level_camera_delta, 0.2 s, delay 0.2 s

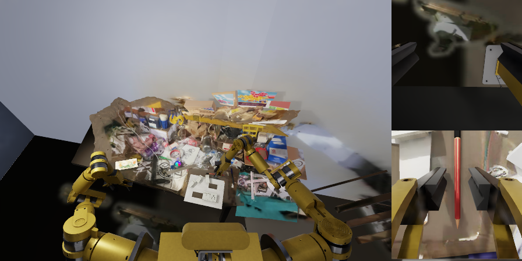R 159 1180 624, -24 97 3, 11 -1 99, 28. L -436 1080 458, -1 100 1, 100 1 -1, 91. Camera 1198, 1 75 66, 100 -1 0

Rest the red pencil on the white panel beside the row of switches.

R500501500500500500473
